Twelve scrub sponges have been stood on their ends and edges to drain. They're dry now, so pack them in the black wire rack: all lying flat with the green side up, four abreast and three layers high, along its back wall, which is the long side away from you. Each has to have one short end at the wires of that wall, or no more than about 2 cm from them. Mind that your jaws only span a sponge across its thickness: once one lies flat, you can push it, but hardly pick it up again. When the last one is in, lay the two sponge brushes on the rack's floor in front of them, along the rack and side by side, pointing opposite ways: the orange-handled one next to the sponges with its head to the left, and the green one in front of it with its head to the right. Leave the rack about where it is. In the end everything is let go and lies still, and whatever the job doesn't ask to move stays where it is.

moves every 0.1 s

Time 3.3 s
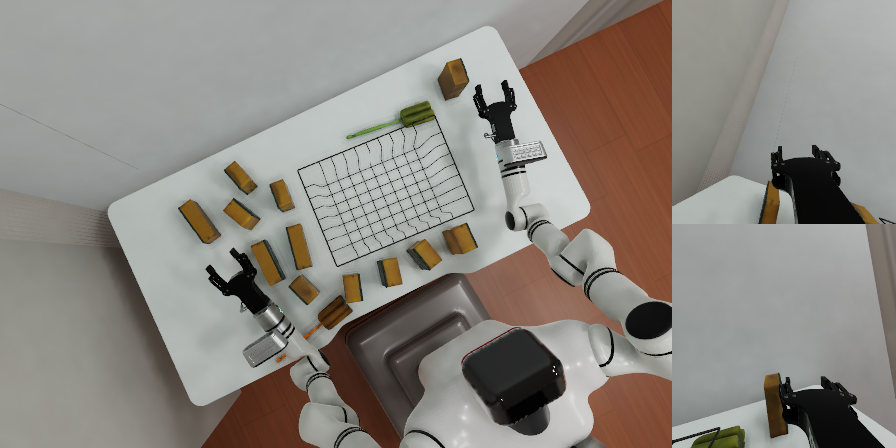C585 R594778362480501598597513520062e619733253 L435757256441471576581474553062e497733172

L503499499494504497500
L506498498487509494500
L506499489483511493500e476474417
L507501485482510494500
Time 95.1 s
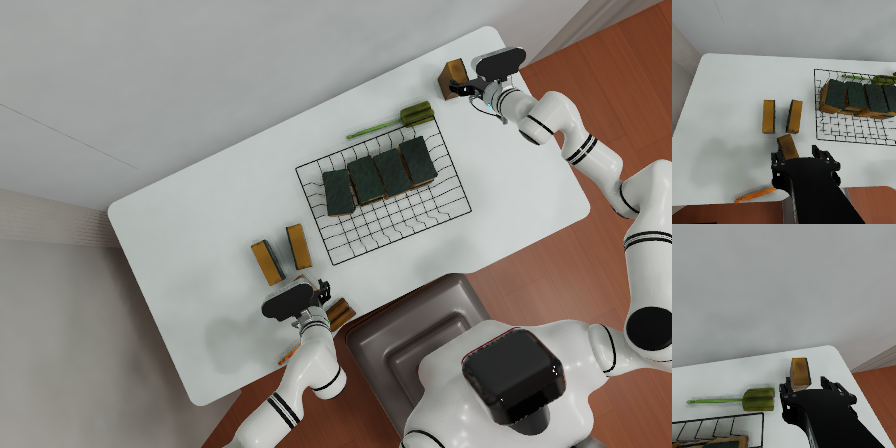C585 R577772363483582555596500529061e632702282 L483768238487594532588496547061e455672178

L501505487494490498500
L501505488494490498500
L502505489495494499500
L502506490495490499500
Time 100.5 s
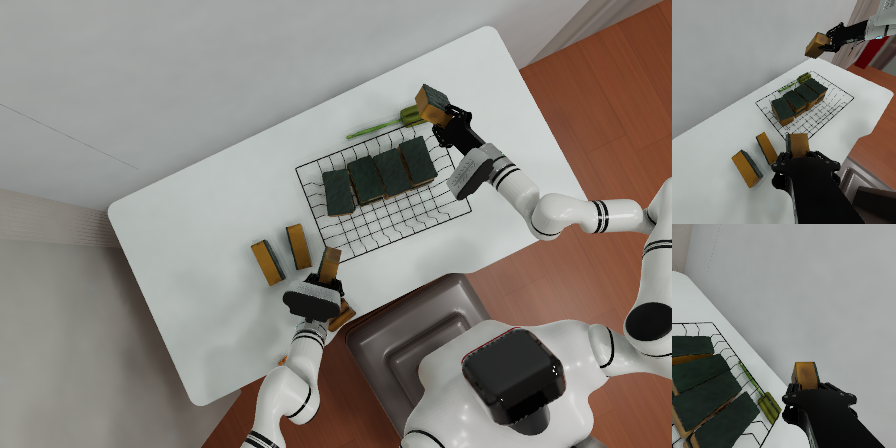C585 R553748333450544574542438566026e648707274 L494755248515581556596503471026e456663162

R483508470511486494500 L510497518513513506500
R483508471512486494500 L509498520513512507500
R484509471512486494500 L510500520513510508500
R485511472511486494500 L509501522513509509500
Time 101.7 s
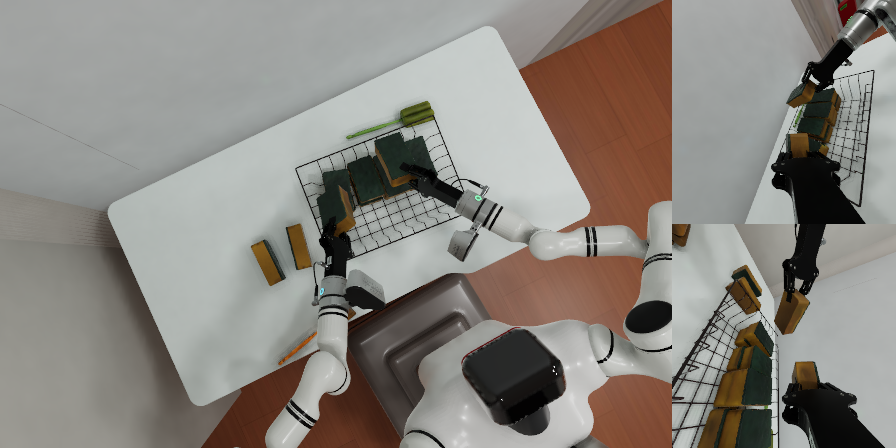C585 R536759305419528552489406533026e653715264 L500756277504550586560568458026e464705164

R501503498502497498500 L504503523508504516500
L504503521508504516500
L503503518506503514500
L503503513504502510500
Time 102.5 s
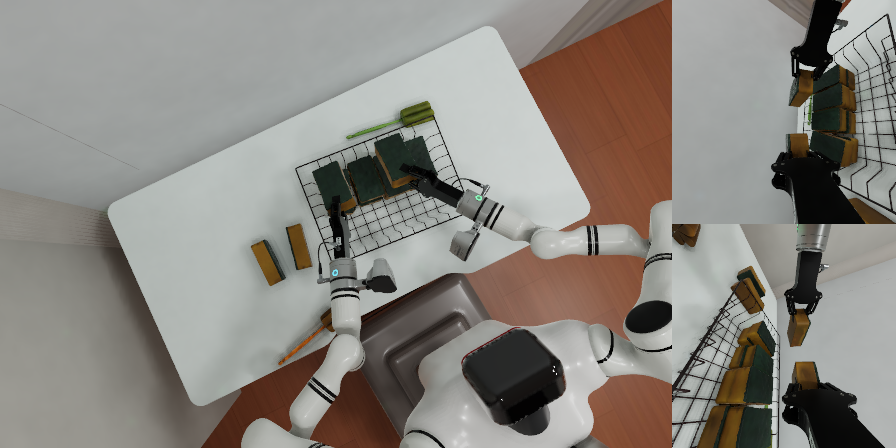C585 R536760305419528551487406532026e653715264 L500758288495538593528589465026e473717170

L501501505501501505500
L501501505502501508500e508508501
L500503506503502513500e511511501
L501504504502502511500
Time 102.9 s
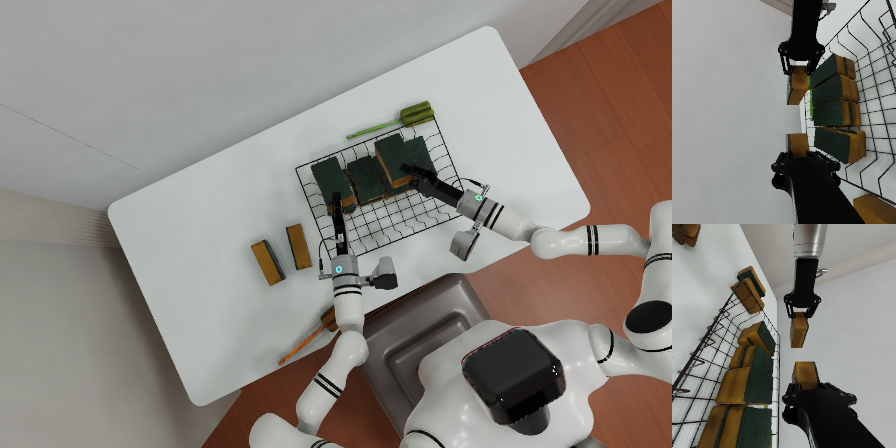C585 R536760305419528551487406532026e653715264 L500759290492534594515594468026e475720171

L502502502501501505500
hold
hold
hold
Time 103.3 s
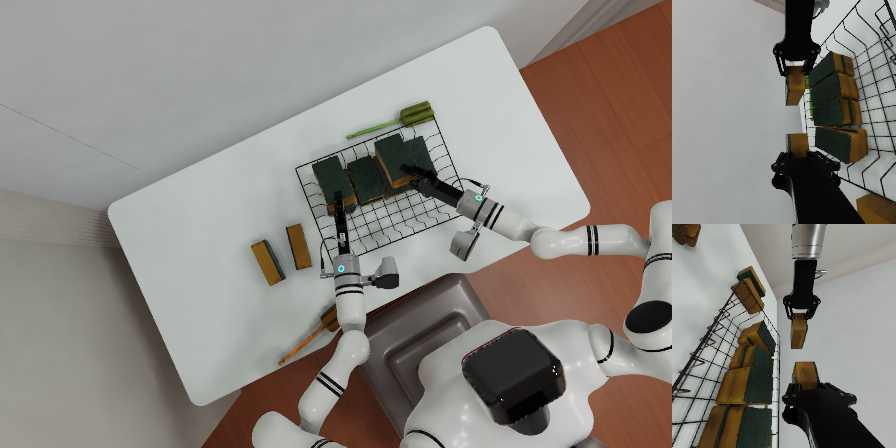C585 R536760305419528551487406532026e653715264 L501759291491533594512594468026e477721171

hold
L500514503
L499528506500501499500
L501530505
L502526503
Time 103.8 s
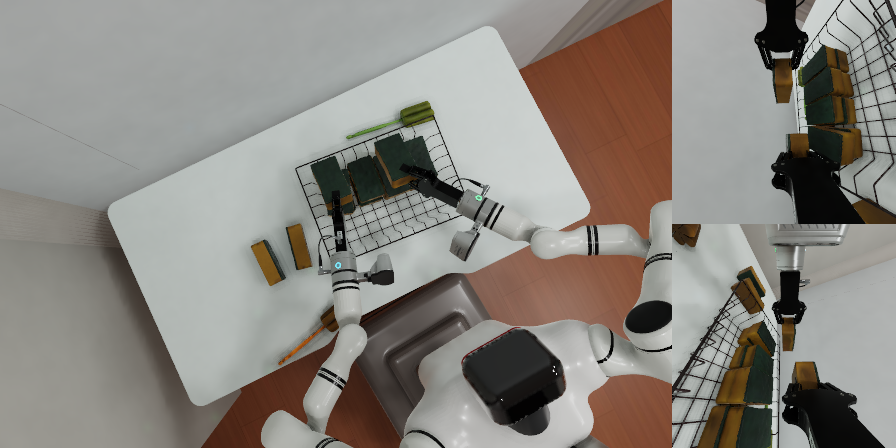C585 R536760305419528551487406532026e653715264 L499769292492533594513594468026e481725170

L503521502
L503517501
L502508501500501500519
L502502500500501500519
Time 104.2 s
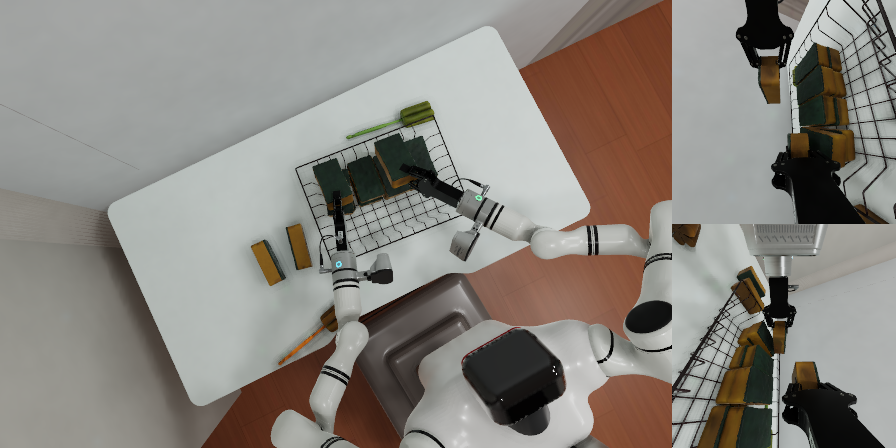C585 R536760305419528551487406532026e653715264 L500775293492533594512594468036e485727170

L501500500500501500513e503502497
hold
hold
hold
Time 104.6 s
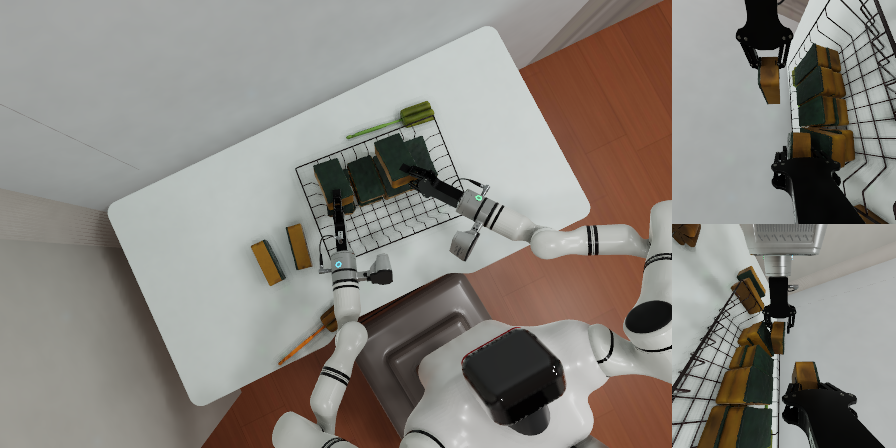C585 R536760305419528551487406532026e653715264 L500775293493533594512594468044e486728169

hold
L502502493500500500519
L505505487500500500519
L507504482500500500511
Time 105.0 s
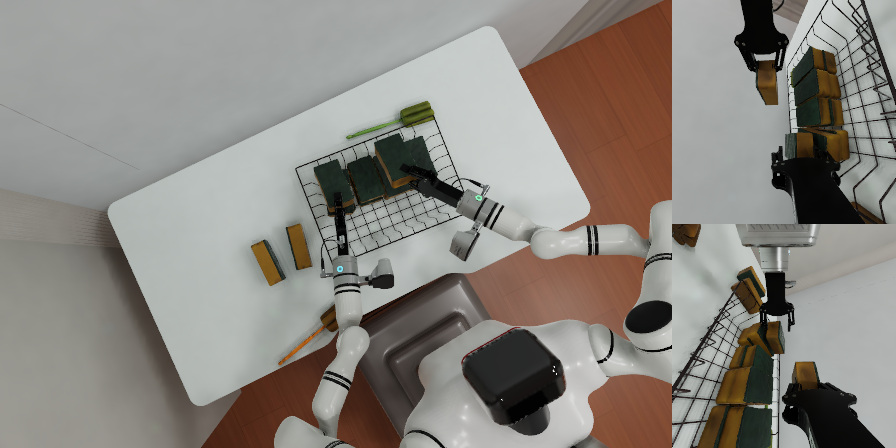C585 R536760305419528551487406532026e653715264 L502776289493533594512594468061e486728166

L508500481
L503480486
L499463492
L497462495499496496500
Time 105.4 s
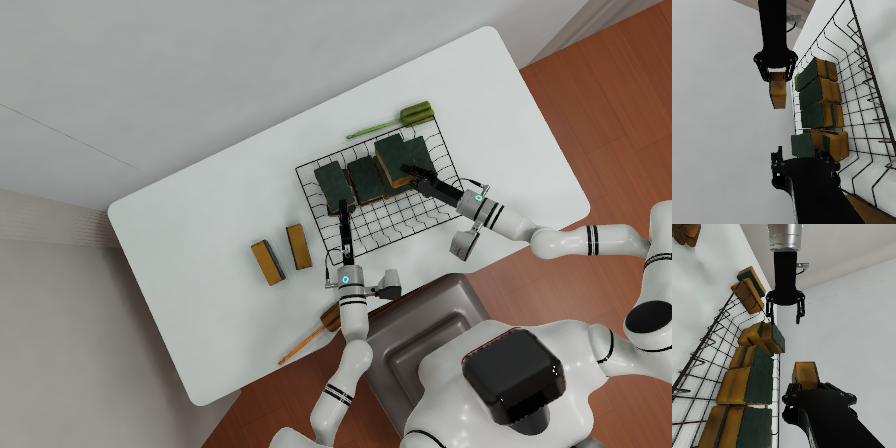C585 R536760305419528551487406532026e653715264 L504766285492533594513594468061e483726162

L497470494498494493500
L495485491498491488500
L492498487497488486500
L490506483496487485500
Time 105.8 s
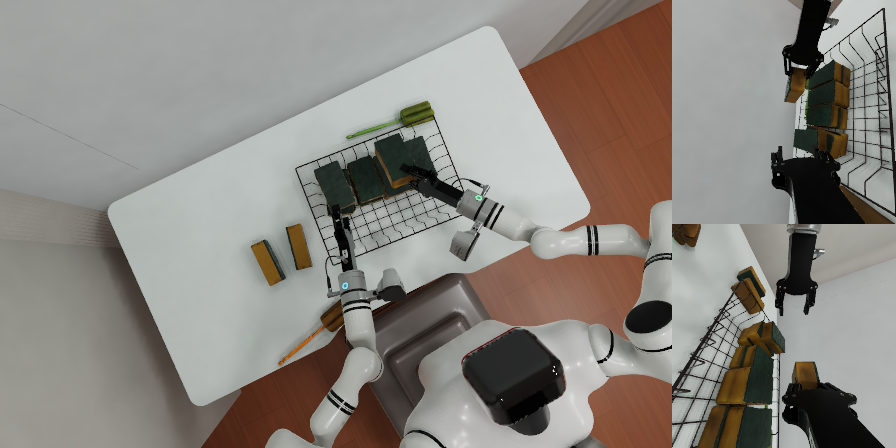C585 R536760305419528551487406532026e653715264 L501761280485538591533589468061e482725161

L492507483497488484500
L489510481496487485500
L489510480496487485500
L489511480497487484500
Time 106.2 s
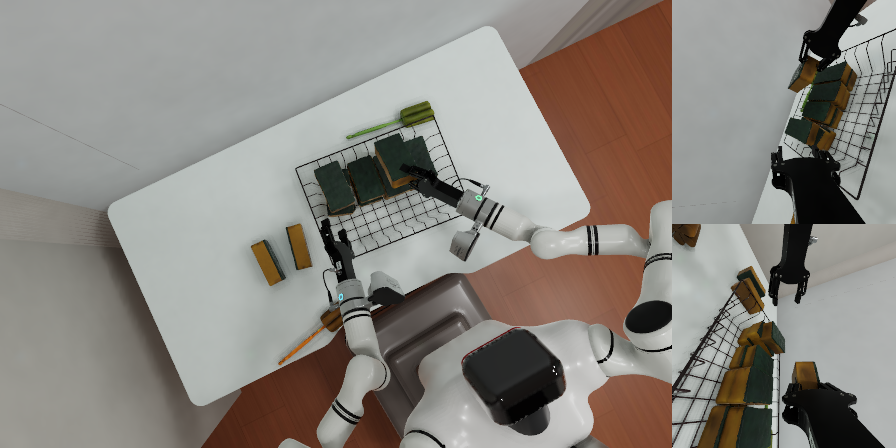C585 R536760305419528551487406532026e653715264 L497764273479547586557577472061e486726157

L488512480497487485500
L488513479496488485500
L488513479496488485500
L487514478496487485500e510500486
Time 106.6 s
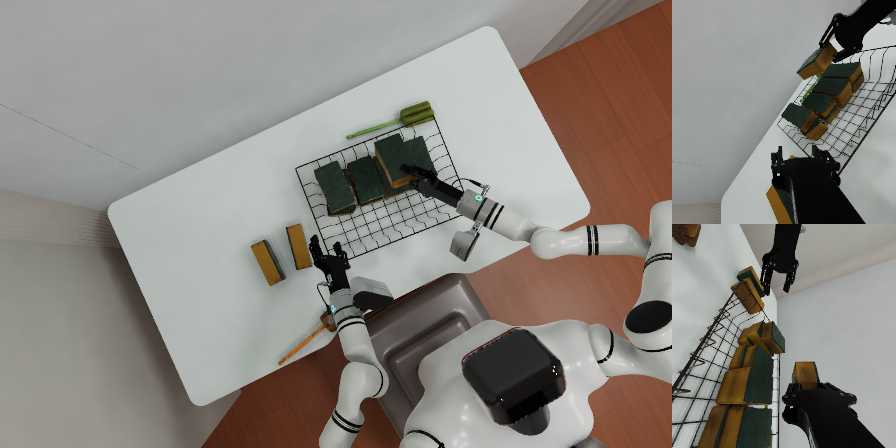C585 R536760305419528551487406532026e653715264 L492769265475556579577561481061e489727152

L488514478496487485500e509500486
L490514479496487484500
L489514480497488485500
L488514480497488485500
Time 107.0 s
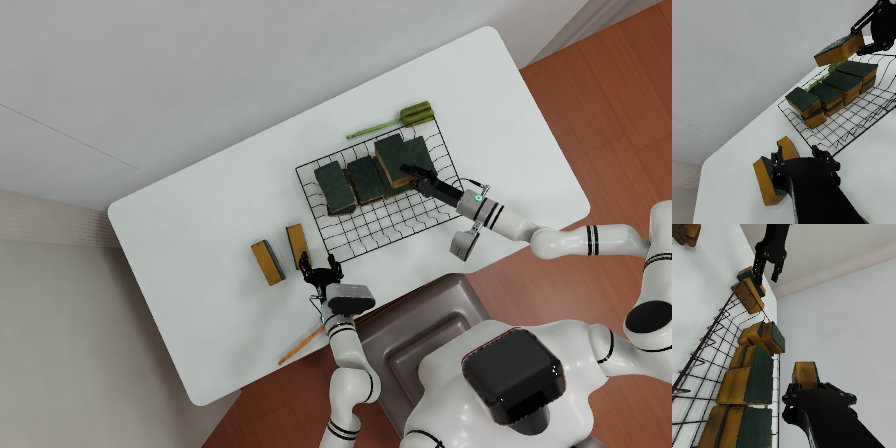C585 R536760305419528551487406532026e653715264 L487775256475566571591541494061e491726148

L488514480496488485500
L489513481496488486500
L491512483497489487500
L494509489498493491500
